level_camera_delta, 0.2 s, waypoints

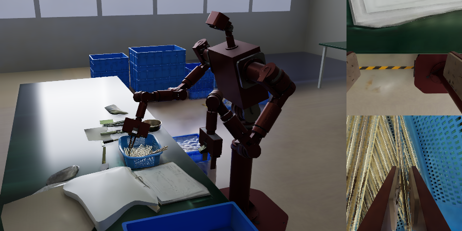R -230 807 1732, -27 84 -48, -96 -28 5, 7. L 160 735 1406, -2 100 2, -35 -3 94, 74. Camera 853, 0 34 94, 100 0 0

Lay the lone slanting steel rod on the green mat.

R509484502512500510493 L500500500
